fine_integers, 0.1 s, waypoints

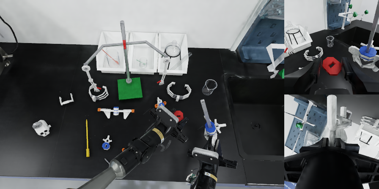R 346 -274 150, 90 -38 -20, 28 86 -42, 8. L 433 -141 185, 68 -65 -33, -68 -73 3, 40. Camera 170 -13 839, 47 2 -88, 4 -100 0
34601,-27404,15025,-365,18085,-6082,795,43257,-14091,18531,21021,-8052,14720,3965

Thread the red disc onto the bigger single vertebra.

34661,-27379,15077,-304,18137,-6071,0,39186,-12239,29531,19989,-7017,14451,0
